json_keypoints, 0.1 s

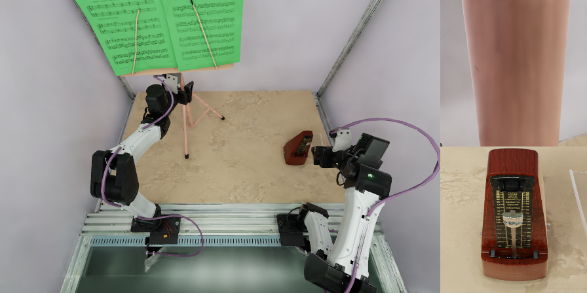R 216 -341 252, 74 1 -67, 1 -100 0, 67. L 503 179 315, 93 -38 -2, -38 -93 1, 62. Camera -111 26 845, 50 1 -87, 0 -100 -1
{"right": {"points": [126.8, -341.5, 332.5, 215.4, -297.4, 251.8, 216.4, -384.2, 252.3]}, "left": {"points": [391.4, 224.5, 317.6, 487.1, 141.2, 315.5, 518.1, 217.7, 314.8]}}

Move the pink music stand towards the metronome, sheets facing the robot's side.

{"right": {"points": [126.8, -341.6, 332.3, 215.4, -297.3, 251.6, 216.3, -384.8, 252.0]}, "left": {"points": [391.4, 224.5, 317.7, 487.3, 141.6, 315.5, 518.0, 217.3, 314.8]}}
